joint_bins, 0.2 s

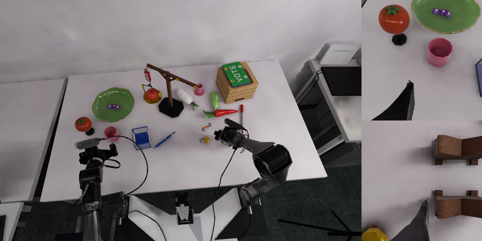R joints 24 90 -38 -31 36 86, 267 -252 37, 28 -21 -94, -59 -81 1, 72. L joints 10 35 -31 6 41 -6, 209 343 205, 73 18 -66, 22 -98 -2, 95. Camera -148 1 1034, 49 -1 -87, -7 -100 -3

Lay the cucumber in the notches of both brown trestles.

133 117 122 136 144 121 184 128 128 128 128 128 128 245
